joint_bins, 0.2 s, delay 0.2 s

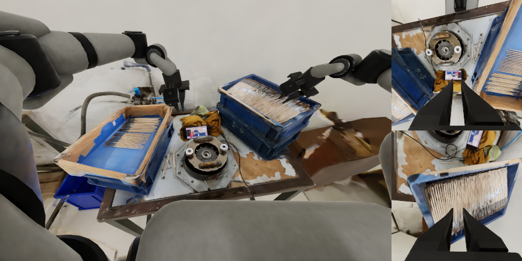R joints -25 74 -6 -114 -6 -13 -75, 549 -293 299, 32 24 -92, 82 43 39, 19. L joints -79 38 -67 -69 -2 -67 -78, 490 122 292, -13 -16 -98, -6 99 -16, 16. Torso joints 680. Base. Camera 66 60 607, 70 1 -71, 1 -100 0

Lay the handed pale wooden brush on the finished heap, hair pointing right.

109 116 125 157 144 114 105 59 128 128 128 128 128 128 128 47 128 128 128 128
